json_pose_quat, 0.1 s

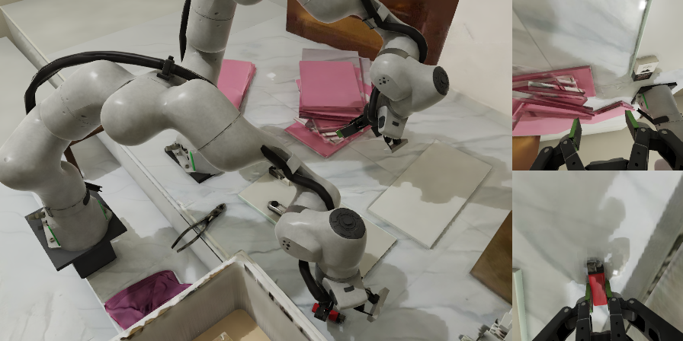R 623 116 14, -1 0 -100, 38 -93 0, 23. L 315 522 181, -64 -4 -77, 7 -100 0, 73. Camera 879 -331 970, -54 47 -70, 66 75 0
{"right": {"position": [0.623, 0.116, 0.014], "rotation": [0.000, 0.981, 0.193, -0.003], "gripper": 0.023}, "left": {"position": [0.315, 0.522, 0.181], "rotation": [0.011, 0.940, 0.032, -0.340], "gripper": 0.073}}

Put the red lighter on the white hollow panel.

{"right": {"gripper": 0.000}, "left": {"position": [0.317, 0.527, 0.184], "rotation": [0.012, 0.939, 0.031, -0.342]}}
